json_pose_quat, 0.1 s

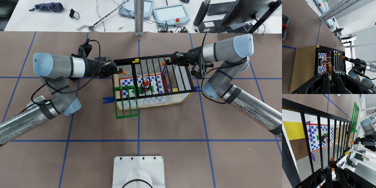R 569 -161 230, 23 71 -67, -9 70 71, 12. L 519 86 232, 26 -76 -59, 8 -60 80, 12. Camera 186 -8 796, 35 -2 -94, -1 -100 1
{"right": {"position": [0.569, -0.161, 0.230], "rotation": [0.124, 0.005, 0.913, 0.389], "gripper": 0.012}, "left": {"position": [0.519, 0.086, 0.232], "rotation": [0.439, 0.888, 0.093, 0.100], "gripper": 0.012}}

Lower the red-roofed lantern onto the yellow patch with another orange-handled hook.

{"right": {"position": [0.549, -0.163, 0.229], "rotation": [0.124, 0.004, 0.913, 0.389], "gripper": 0.000}, "left": {"gripper": 0.000}}
